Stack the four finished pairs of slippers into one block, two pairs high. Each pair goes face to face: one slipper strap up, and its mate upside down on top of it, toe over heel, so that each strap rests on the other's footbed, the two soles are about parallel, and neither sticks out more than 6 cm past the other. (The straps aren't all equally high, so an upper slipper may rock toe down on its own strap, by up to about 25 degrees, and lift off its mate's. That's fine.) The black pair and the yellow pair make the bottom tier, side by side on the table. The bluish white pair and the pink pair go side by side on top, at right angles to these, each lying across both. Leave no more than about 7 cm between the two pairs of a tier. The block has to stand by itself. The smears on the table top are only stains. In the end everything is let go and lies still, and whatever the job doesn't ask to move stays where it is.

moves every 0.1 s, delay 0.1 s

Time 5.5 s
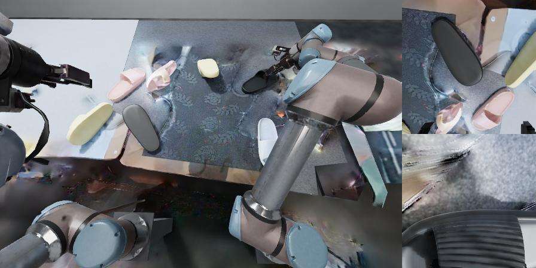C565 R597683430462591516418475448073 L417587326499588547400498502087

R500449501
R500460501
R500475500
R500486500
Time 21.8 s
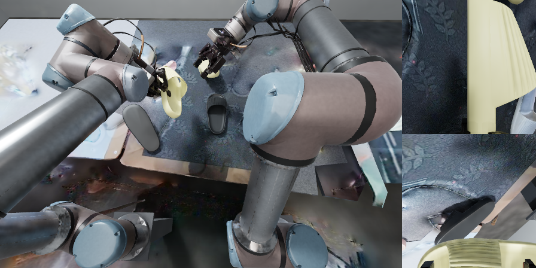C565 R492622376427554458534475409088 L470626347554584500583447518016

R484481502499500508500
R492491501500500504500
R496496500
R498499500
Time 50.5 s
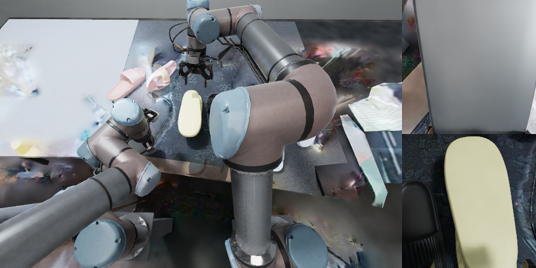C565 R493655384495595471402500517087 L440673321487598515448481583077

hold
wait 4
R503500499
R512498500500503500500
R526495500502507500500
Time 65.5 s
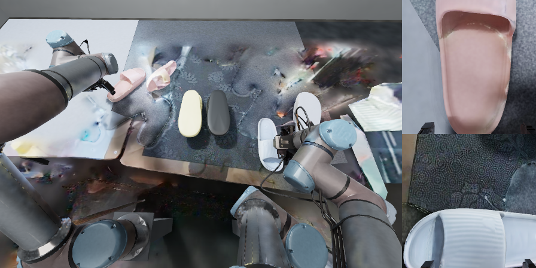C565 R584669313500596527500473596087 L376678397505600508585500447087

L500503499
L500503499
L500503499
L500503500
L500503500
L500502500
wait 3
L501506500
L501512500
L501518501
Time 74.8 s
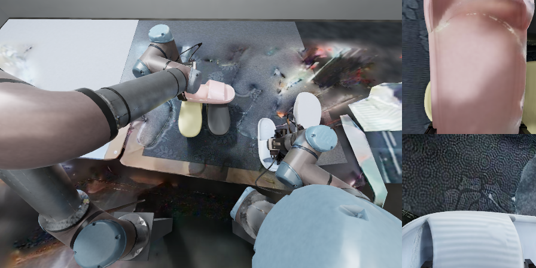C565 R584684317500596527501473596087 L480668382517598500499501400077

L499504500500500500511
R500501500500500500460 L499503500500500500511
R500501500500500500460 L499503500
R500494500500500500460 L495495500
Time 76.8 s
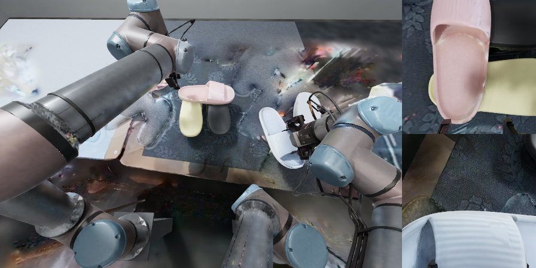C565 R582647310493597524474475593077 L475641377517598500500500400056

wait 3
L499501506500498500500
L497504520501493500500
L492509541501484501500
L485517565502474501500
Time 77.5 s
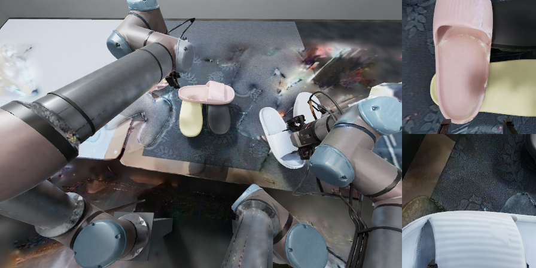C565 R583647310493597524474475593077 L475641378517598501502501400056

L477524587503464500500
L469531604504456499500
L460538615505450498500
L467532590504461499500
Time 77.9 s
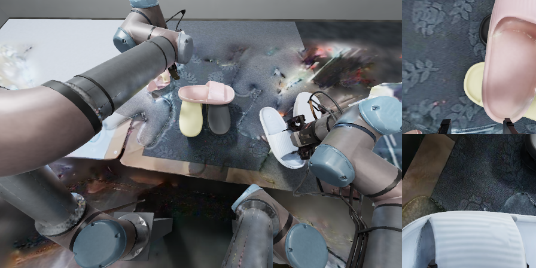C565 R583647310493597524474475593077 L470646397516598508528503404056

L461536590504460498500
L458538586504460498500
L455540584504460497500
L456539576504463497500
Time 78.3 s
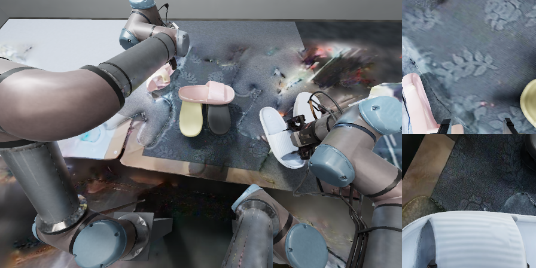C565 R583647310493597524474475593078 L461654420513598517560506420056

L463532559504471497500
L474523539503481498500
L484515523502489499500
L491509512501494499500
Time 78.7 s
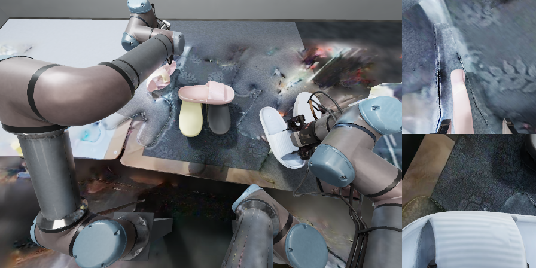C565 R583647310493597524474475593078 L453661435510597523578506438056

L495506505
L497504502
L498503501
L499503501
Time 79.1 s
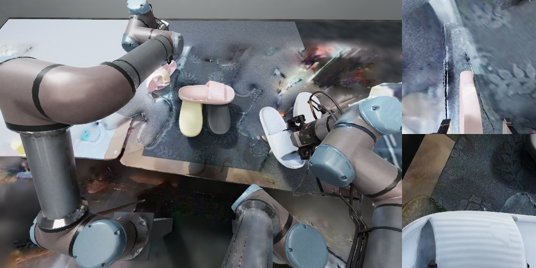C565 R583647310493597524474475593078 L451662437510597524580506441056

L499503500
L499503500
L499503500
L499503500
L499503500
L499503500
L499502500
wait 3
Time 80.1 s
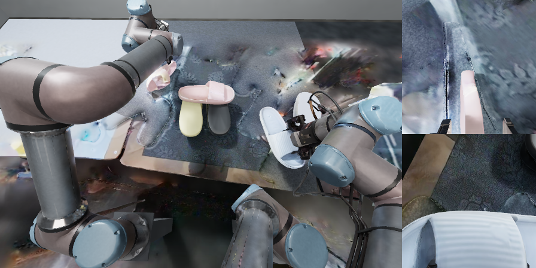C565 R583647310493597524474475593078 L451663437510597524581506441056

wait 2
R497499504500497500490
R488495514500489500490
R475491529500477500490
R457486547500463500490
R436486562500451500490
R413490574500440500490
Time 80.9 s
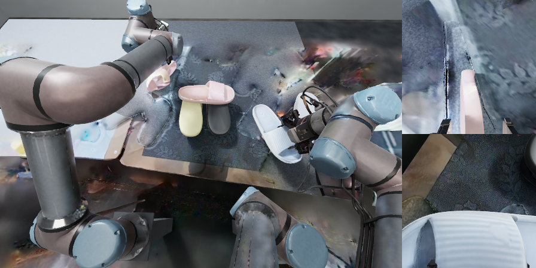C565 R577645316489597522459475588078 L451663437510597524581506441056

R391496579501433500490
R409500562501447500490
R395507558501446501490
R386514550501447501490
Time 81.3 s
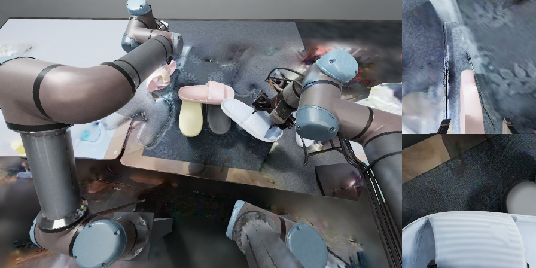C565 R556644333479597514422475557078 L451663437510597524581506441056

R407513537501459501490
R401517531501459501490
R408518523501463501490
R422517517501469501490
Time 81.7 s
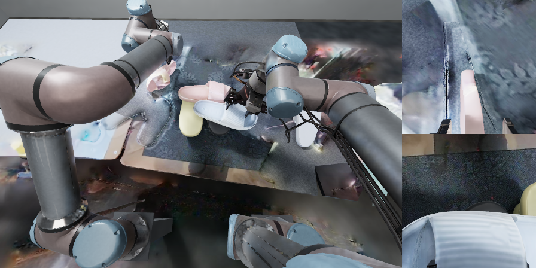C565 R532647344475597506406474524078 L451663437510597524581506441056

R443512511500478501490
R465508506500487500490
R481504504500493500490
R491501502500497500490
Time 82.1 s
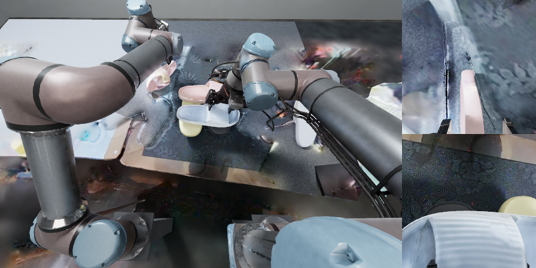C565 R517651347473596501404473504078 L451663437510597524581506441056

R496500502
R498499501
hold
hold
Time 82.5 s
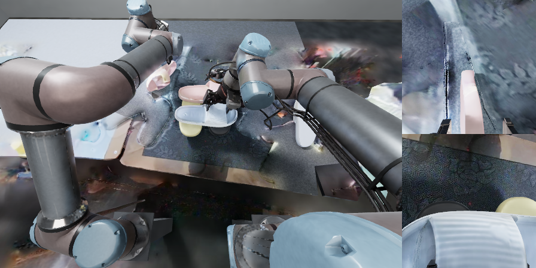C565 R515651347473596500404473502078 L451663437510597524581506441056

hold
R500502501 L500506501500499501500
R500505501 L500512502500498501500
R500507501500500499490 L500518503501496501500
R500510501 L500524503500496501500
R500509500 L500523502500496501500
R500510499 L500524502500496501500
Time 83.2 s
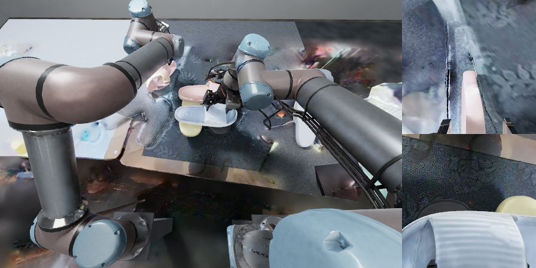C565 R515652347474596500404474502078 L451665438509596525582507443056

R500510499 L500525502500496501500
R501511499500500499490 L499526502501495501500
R501512499 L499528503501495501500
R501510500 L499524502501496501500
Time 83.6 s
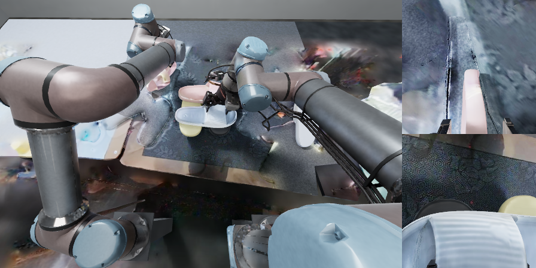C565 R515654347474597500403474502078 L451670439507596526584508446056

R500512500 L500523503500497501500
R500514499 L500522503
R500512499 L500518502
R500509499 L500514501
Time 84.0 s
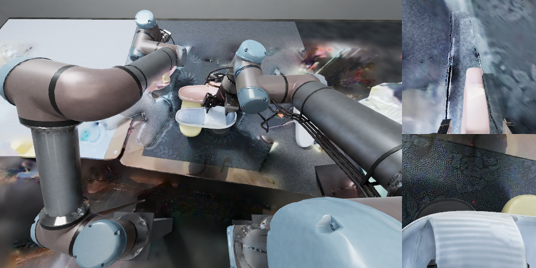C565 R515657348475597501403475502078 L451675439506596527585509448056

R500507499500500499514 L500509501500500500460
R500505499500500499510 L500507501500500500460
R500503499500500499510 L500505501500500500460
R501502499500500500510 L500504500
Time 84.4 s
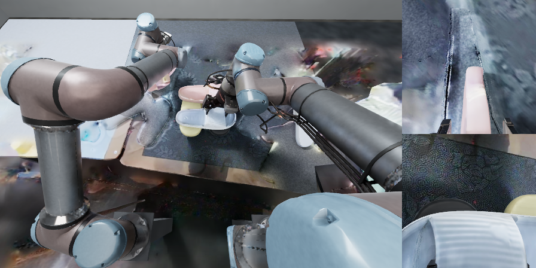C565 R515659348475597501403475502078 L451677440506596527585509449047

R501501499500500500510 L500503499499500500460
L500502499499500500468
L500502499499500500483
L500501499499500500484
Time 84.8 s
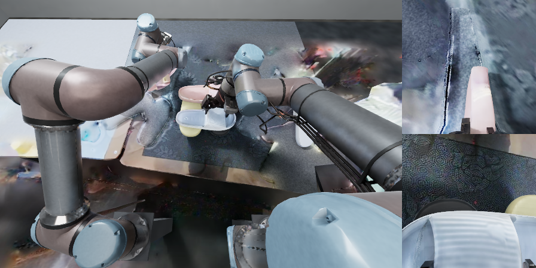C565 R515659347475597501403475502088 L451678440506596527585509449015

L500501499500500500485
L500501499500500500485
R502493500 L500494499
R503486500 L500487499
R508466500 L500466499
